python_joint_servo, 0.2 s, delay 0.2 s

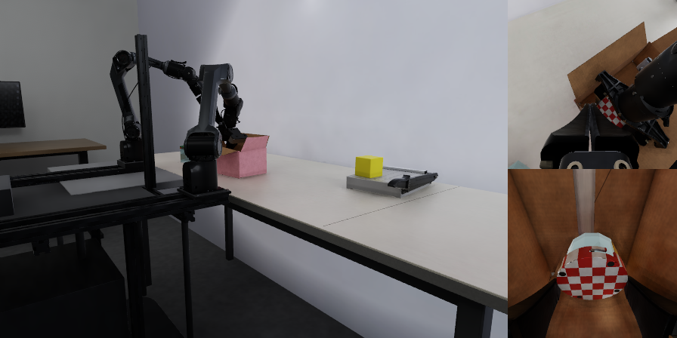R joints 47 123 -92 21 55 114, 275 71 68, -6 33 -94, -99 -16 0, 81. L joints -27 79 -57 -3 38 6, 307 120 203, 46 -29 -84, -53 -85 0, 0. Camera -471 -1174 271, 58 79 -18, 80 -60 -1
right.servo_j([0.814, 2.143, -1.600, 0.364, 0.967, 1.987])
right.gripper.move(0.081)
left.servo_j([-0.477, 1.378, -0.989, -0.059, 0.672, 0.099])
left.gripper.move(0.000)

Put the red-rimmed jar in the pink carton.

right.servo_j([0.813, 2.152, -1.618, 0.368, 0.963, 1.989])
right.gripper.move(0.045)
